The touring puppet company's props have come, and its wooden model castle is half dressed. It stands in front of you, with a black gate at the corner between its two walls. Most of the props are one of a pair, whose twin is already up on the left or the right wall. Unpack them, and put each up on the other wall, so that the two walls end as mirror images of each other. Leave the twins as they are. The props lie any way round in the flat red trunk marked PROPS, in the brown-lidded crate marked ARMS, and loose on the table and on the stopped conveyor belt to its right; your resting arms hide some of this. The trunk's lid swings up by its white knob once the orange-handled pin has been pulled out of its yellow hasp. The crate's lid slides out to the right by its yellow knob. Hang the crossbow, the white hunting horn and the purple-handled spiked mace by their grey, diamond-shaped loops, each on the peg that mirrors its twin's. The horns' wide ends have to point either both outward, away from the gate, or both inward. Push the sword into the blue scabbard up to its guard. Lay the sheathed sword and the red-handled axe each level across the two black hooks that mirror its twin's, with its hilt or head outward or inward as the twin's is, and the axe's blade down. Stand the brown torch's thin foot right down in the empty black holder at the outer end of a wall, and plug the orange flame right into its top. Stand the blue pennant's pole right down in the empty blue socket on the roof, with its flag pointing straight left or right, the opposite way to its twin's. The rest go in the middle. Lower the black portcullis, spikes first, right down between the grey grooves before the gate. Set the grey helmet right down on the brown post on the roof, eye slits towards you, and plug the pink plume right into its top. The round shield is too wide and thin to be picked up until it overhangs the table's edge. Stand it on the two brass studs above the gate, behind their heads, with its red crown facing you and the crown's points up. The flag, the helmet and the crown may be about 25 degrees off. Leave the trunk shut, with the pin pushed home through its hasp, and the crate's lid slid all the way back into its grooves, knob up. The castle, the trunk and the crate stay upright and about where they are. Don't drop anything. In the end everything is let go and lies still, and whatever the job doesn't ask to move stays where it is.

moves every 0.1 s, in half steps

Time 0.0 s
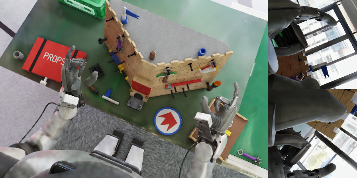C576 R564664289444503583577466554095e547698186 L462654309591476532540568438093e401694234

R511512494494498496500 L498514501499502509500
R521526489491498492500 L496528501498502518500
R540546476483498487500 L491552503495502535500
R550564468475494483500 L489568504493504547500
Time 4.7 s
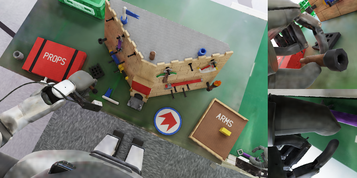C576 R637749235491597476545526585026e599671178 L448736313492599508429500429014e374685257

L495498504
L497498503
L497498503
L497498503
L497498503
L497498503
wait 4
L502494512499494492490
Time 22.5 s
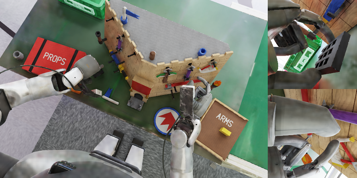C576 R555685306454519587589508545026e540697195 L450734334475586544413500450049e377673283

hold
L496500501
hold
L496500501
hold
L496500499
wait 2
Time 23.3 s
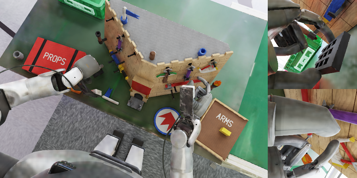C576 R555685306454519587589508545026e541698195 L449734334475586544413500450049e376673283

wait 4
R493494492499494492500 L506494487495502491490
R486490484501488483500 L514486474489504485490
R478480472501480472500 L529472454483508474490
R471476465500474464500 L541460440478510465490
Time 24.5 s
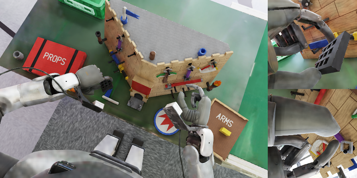C576 R542677294441549564559472576026e562695185 L466719311522597513413526457049e371674277

R452462470500460449500 L567442424470512455490
R452464472500462451500 L570442426468510456490
R454466471500462451496 L576442432468510454490
R454466471500462449500 L581444434469508451490
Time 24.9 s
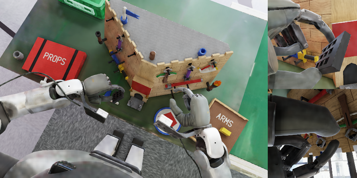C576 R532672288447571546522459589026e578689189 L481707295553584488422543456049e376679273

R459468472500462449500 L589450445467506452490
R459472472500462449500 L595454449467506452490
R464480474500462449500 L598454454468504454490
R466486475498462452500 L599454456466502455490
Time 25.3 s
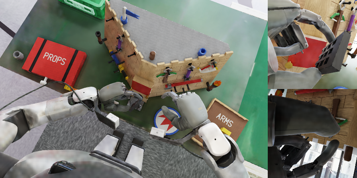C576 R523669282465589531481461590026e589680200 L500698285576556468437556446049e391688266

R473496482499466454500 L588460462469502460490e597532455
R474504486499468458500 L578466467474502467490
R477510489498472463500 L553474482482500477490
R480512492499474466500 L536482488489500485490
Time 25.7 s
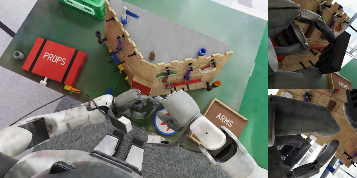C576 R518671278487597522451474583026e593671213 L514692279585533459448558438049e407692259

R483512493499476471500 L516492497495498491490
R485510494499480473500 L506494500
R485510494498482475500
R487510494499482477500
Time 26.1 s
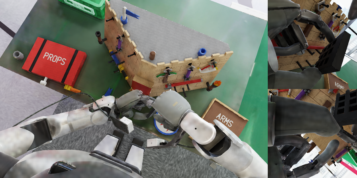C576 R515675276503598519435487575026e593664221 L515691278586530459449558436049e409692258

R490508497499484479500
R491508499499484479500
R493506498501488483500
R496504499501490485500
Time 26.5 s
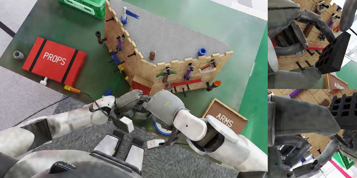C576 R514677275515597519427498569026e593659227 L515691278586530459450558436049e409692258

R496500499499494492500
R497496503
R498496501
R498496501
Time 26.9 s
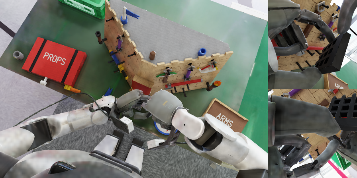C576 R514677275517597518426500567026e592658229 L515691279586530460450559436049e409692258

R498496501
R498496501
R498496501
R498496501
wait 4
R501510502503500501500
R501522504
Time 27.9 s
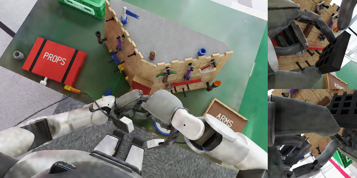C576 R513677275516597520426498567026e593658228 L515691279586530460450559436049e409692258

R505534503501502502500
R508534506
R508530504
R505524503
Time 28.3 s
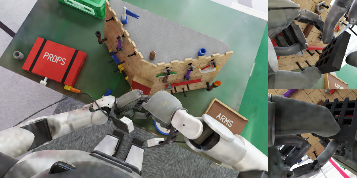C576 R514683276515597521426497567026e593660226 L515691279586530460450559436049e409692258

R501516504498502501489
R500512506498502501489
R499508504500500500482
R498506501500500500487
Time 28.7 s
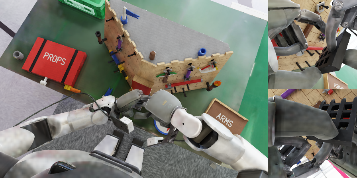C576 R514684277515597521426497567009e593661226 L515691279587530460450559436049e409692258

R499504498500500500495
R499504498498500501495
R499504498498500501495
R499504498
R499504498
R499504498
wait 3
L500500500500500500524
L500500500500500500524
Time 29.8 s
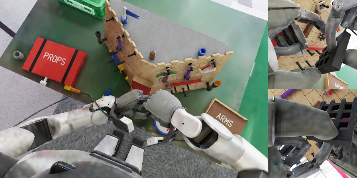C576 R514685277514597520426497567008e593661226 L515691279586530460450559436055e409692258

L500500500500500500518
R501498504 L500500500500500500505
R501498504
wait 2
L497502499
L494502496
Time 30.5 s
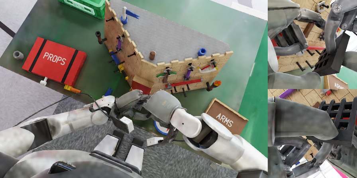C576 R514685277514597520426497567008e593661226 L515691278586530460450559436063e408692258

L484500501
L477496508
L467492515
L460488520
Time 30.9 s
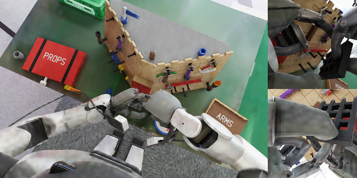C576 R514685277514597520426497567008e593661226 L510689280586530459450559436063e404692259

L467492515
L477496512
L487500506
L495502504
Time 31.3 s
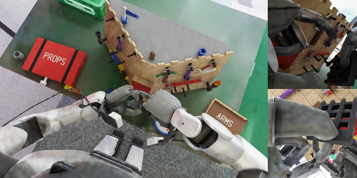C576 R514685277514597520426497567008e593661226 L506688282586530460450559436063e400692260

hold
hold
L484502508501498504500
L469506515501496508500
R493508504502508506496 L444512529503490516500
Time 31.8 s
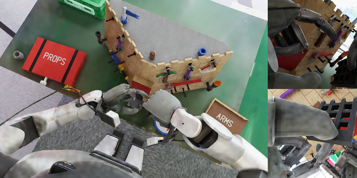C576 R514685278514597521427496568008e592662225 L501689284586534462449557435064e395691260

R484516510502516512496 L428514537505486520500
R467532515501528521496 L409516548506484525500
R459542522501538527496 L398516549507482527500
R451552523498544532496 L395516552508482529500
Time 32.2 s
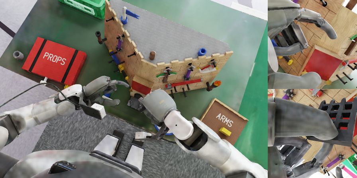C576 R507691283503598521446484583008e584674220 L483692294582550474448550431064e378685261

R448556526498550537496 L397516550506482530500
R448558522498552537496 L395514550506480532500
R451558519497552535496 L394514549506480532500
R463554517496552531496 L394512549506480532500
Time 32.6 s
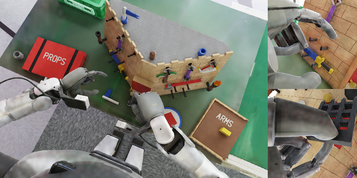C576 R498701289487596524487474596008e566690209 L461695305572568488448542426064e360674262

R475554515495552529496 L394512549505480532500
R492556509493552528496e398540429 L394510549505480534500
R506560504489554525496e395530428 L396510548507480533500
R511556501490546520496 L410508541506484530500
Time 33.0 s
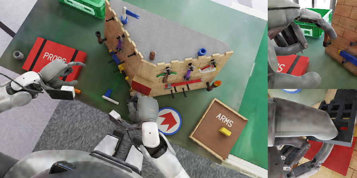C576 R497711292479594528528479593008e548697198 L440697315555584500450533420064e348660263

R510546499491536518496 L423508535505486526500
R510532499494526513496 L445504525504490518500e480466496
R506524498494516508496e454500477 L463502515502494512500e487480494
R504514499495508504496e467500484 L483504506500496506500
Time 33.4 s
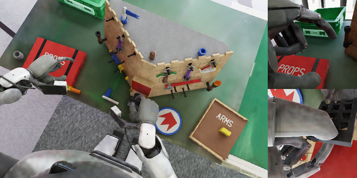C576 R499717293477593528545485588008e539698193 L430697320545589505452529417064e344653263

R498508494 L494502502
R499502496
hold
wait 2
R498502501497500503496
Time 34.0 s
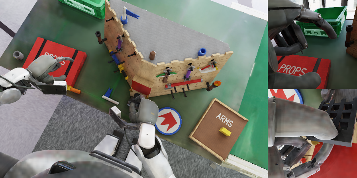C576 R499717292476593527546486588008e537698192 L430698320544590506452529417064e344653262

R499504503493498504496
R499506504493498504496
R500504506495500504496
R499506504
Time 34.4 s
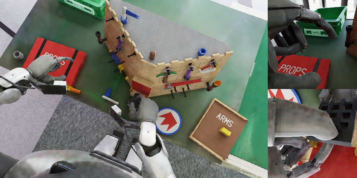C576 R499718293473594523546492589008e537698193 L430698320544590506452529417064e344653262

R499508504
R501508502
R501508502e492500496
R500510500e492500496
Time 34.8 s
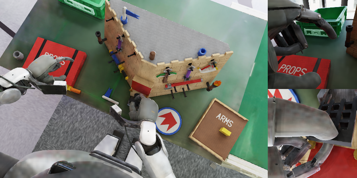C576 R499720294473594523545491589008e536697194 L430698320544590506452529417064e344653262

R499512498
R499512498
R499512498
R499510498
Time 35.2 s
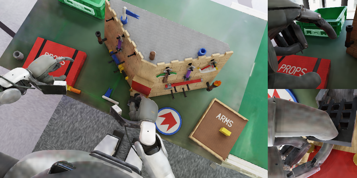C576 R499721294473593523546491588008e536697193 L430698320544590506452529417064e344653262

R501512496497498499496
R502514493497496497496
R504516494
R505516496
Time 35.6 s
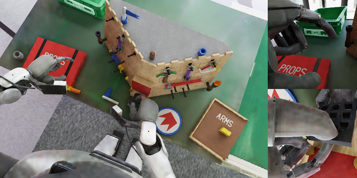C576 R499722293473594523545491589008e536697193 L430698320544590506452529417064e344653262

R503518497499502498496
R502518499502502499496
R501518497
R503512497497502499496
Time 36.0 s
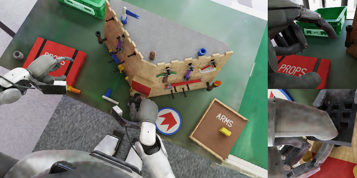C576 R500725293473593524546491588008e536697193 L430698320544590506452529417064e344653262

R503512495
R501514497
R501518497
R501514497
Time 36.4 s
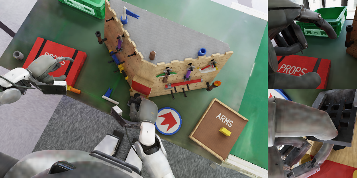C576 R500726293474594524547491588008e536697193 L430698320544590506452529417064e344653262

R501508497
R501506497
R501506497
R501506497
R501506497
R501506497
R501506497
R501506497500500500521
R501506497500500500521
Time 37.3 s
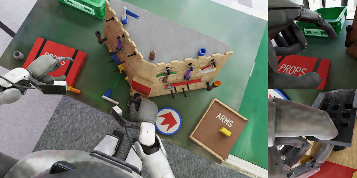C576 R500727293474594523547491588014e536697193 L430698320544590506452529417064e344653262

R501504497498500501513
hold
hold
hold
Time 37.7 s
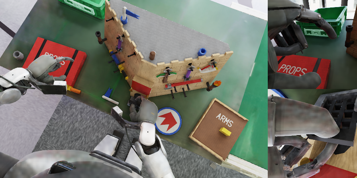C576 R500728293474594523547492588020e536697193 L430698320544590506452529417064e344653262

hold
R499496498
R498496494
R503482490 L513510494499500504500
R509468489 L525522487500500506500
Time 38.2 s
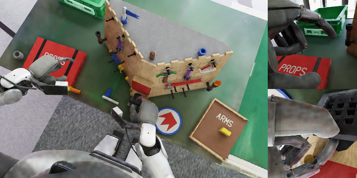C576 R500725292473594523546492588020e537698191 L431699319542591506452528417064e345656262

R513462487502498499500 L551540476499498511496
R516464484 L568554469498496518500
R528470471504494501500 L585558458497498522486
R539474459507490502500 L593562456498496524488
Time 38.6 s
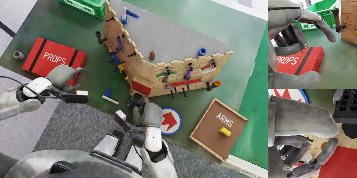C576 R504718287472593524543490590020e542698186 L444711312526596506451519415054e357670261

R567478450509492501500e552496436 L598562454498494526482e607602479
R586476448509492501500e560490429 L597564455497494528487e636614433
R600478447508494499500 L600562451493492528484
R608476451509496497500 L598562448491490530489
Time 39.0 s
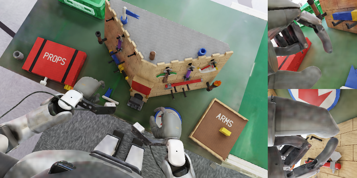C576 R522713277470591528538484591020e555695173 L463725303502600506452506412028e383690250

R609478453509498495500 L590552453491492530500
R609478453507496496500 L578544457491492529500
R607480455505496496500 L554530471493492522500
R610478456506498494500 L537520479494494515500
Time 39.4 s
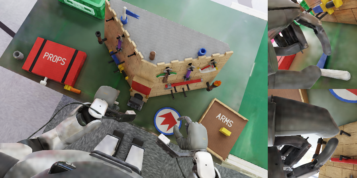C576 R545708267471590533536478591020e571687161 L476733296482598501457493410025e409695239

R607478455506498494500 L515510493498498507500
R607478453504496494500 L505502496
R607478453503496495500
R607478453503498495500
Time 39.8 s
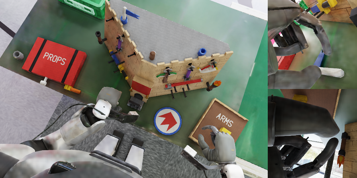C576 R567702258472589536532473591020e584674152 L478734295481598500458492410025e412694238

R594482460502498493500
R583486464500498494500
R557490474
R537494483e502486489
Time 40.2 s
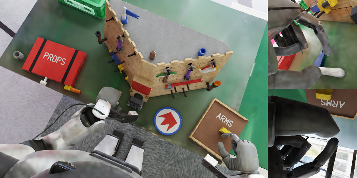C576 R581699252474590536531472591021e589665147 L478734296481598500458492410025e412694238

R516498490
R507500496
hold
hold
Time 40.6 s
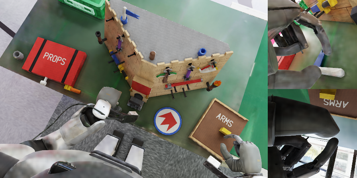C576 R583698251475590536530472591021e589664146 L478734296481598500458491410025e412694238

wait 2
L500512500
L499522498
L497528497
L496530495
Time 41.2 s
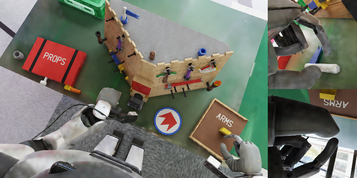C576 R583698251475590536531472591021e589664146 L477737296481598500458492410025e411694238

L496526495
L497520497
L501512502501500502492
L502508506501500502492
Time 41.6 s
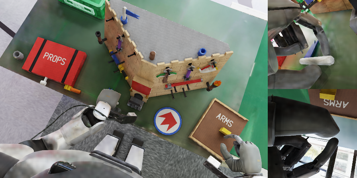C576 R583698251475590536531472591021e589664146 L476742295480598499458491410019e410694238

L504502505500500500482
L504498501499500498485
L504498501499500498495
L504500501500498500495
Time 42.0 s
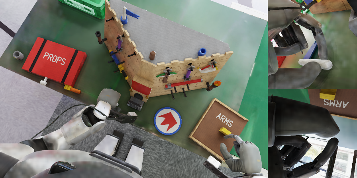C576 R583698251475590536531472591021e589664146 L477742296480598499458491410009e411694238

L503500501500498500495
L502482499
L502466499
L503462501
